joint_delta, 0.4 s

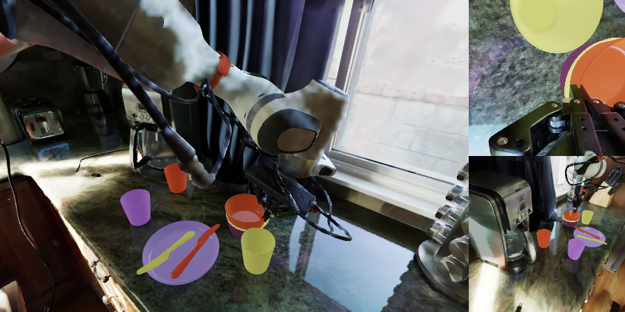R joints -19 28 -1 -95 14 114 -34, 613 -172 80, -7 25 -97, -10 96 26, 2. Camera 217 -400 493, 67 58 -47, 66 -75 2

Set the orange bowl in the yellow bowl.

R493508505499510518483498
